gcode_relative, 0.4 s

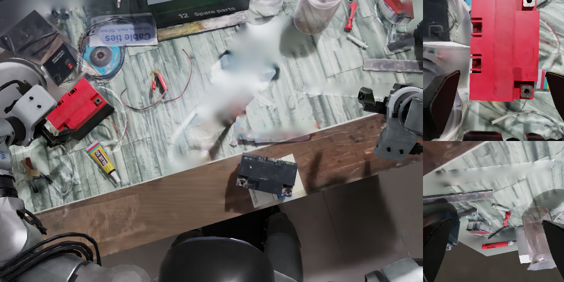R 337 -268 173, 37 -2 -93, 17 98 4, 81. L 299 357 103, 40 -32 -86, -70 -71 -7, 79. Camera 159 1 864, 13 6 -99, 4 -100 -5

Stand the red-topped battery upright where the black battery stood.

T1 G91 G1 X0.0 Y0.0 Z0.0 A0.0 B0.0 C0.0 S81.4
T2 G91 G1 X-24.4 Y-8.9 Z34.5 A0.0 B0.0 C0.0 S80.2
